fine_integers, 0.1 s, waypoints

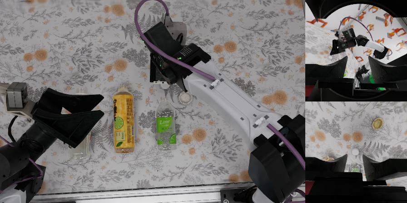R 378 -77 64, 38 1 -92, -8 -100 -5, 53. L 263 93 264, 59 -75 29, -58 -15 80, 75. Camera 166 -17 777, 18 -2 -98, -7 -100 1
37799,-7721,6373,-30470,1345,-6066,5263,26330,9301,26378,13521,588,10690,7520

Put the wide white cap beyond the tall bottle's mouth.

33475,-12443,9373,-29013,7940,-5417,5962,26294,9313,26441,13478,597,10680,7588
